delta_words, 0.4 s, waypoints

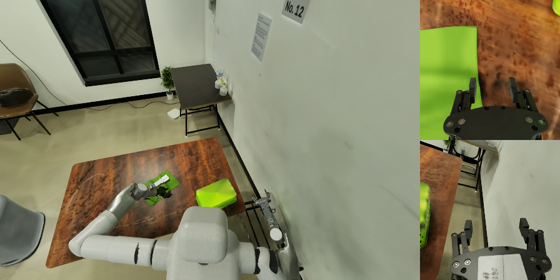R 333 1041 470, -14 15 98, 90 -39 18, 69. L -269 1167 534, 47 79 38, 65 -2 -76, 46. Camera 1226, 2 75 66, 100 -2 0

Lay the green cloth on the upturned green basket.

R right 0 open 1 L left 23 down 5 away 6 tipnear 1 ccw 2 tipleft 2 open 1
